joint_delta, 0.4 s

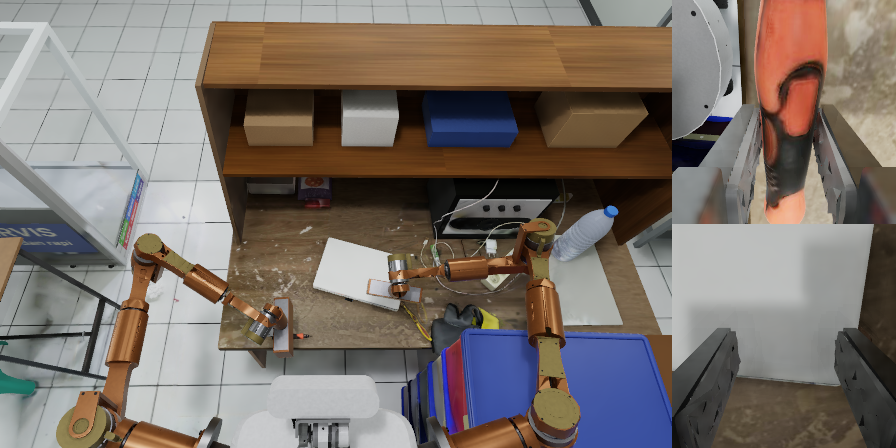R joints -3 62 6 -107 54 88 105, 427 -208 94, 29 -5 -95, -19 -98 0, 33. L joints -11 72 16 -118 -69 66 147, 297 114 62, 1 -7 -100, 100 5 0, 17. Camera -6 -6 1338, 48 -2 -88, -1 -100 2

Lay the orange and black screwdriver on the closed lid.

R500500500500500500500499 L498509490538481500478495
